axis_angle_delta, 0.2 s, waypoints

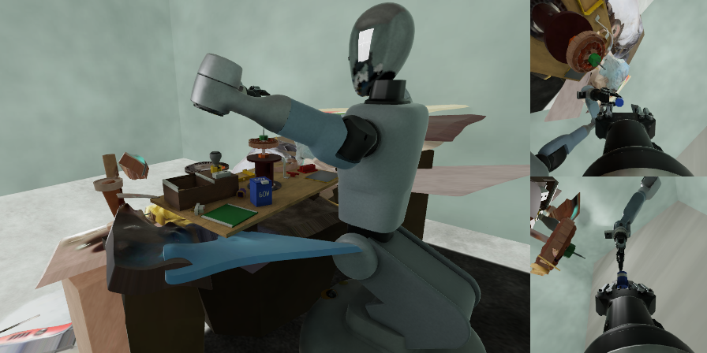R 464 -119 985, 43 65 63, -76 -10 64, 30. L 470 -50 999, 3 -99 -14, 66 -8 75, 55. Camera -327 901 1052, 63 -72 -29, -75 -66 -1

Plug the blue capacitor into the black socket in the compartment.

right position: 0.1 -0.2 0.3; rotation: 0.83 0.35 -0.43 1.1; gripper: 0.0
left position: -0.4 -0.5 -0.1; rotation: 0.37 -0.54 -0.75 1.0; gripper: 5.5
